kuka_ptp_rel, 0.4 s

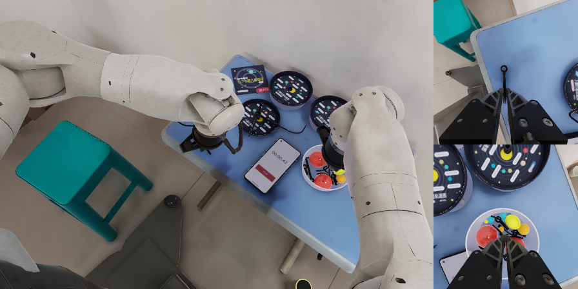R joints -15 -74 5 -48 153 33 -74, 559 -122 35, 11 -5 -99, -38 -92 1, 2. L joints 14 -52 6 -94 -165 -42 82, 406 154 31, 5 17 -98, 96 -29 0, 4. Camera 172 -86 709, 34 30 -89, 64 -77 -1

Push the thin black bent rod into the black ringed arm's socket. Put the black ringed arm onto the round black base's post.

R: PTP_REL {A1 2.66, A2 0.61, A3 -3.47, A4 -1.17, A5 3.75, A6 -0.79, A7 0.01}
R: GRIP(0.0)
L: PTP_REL {A1 -0.05, A2 -0.07, A3 0.08, A4 -0.03, A5 -0.06, A6 -0.11, A7 -0.03}
L: GRIP(0.0)
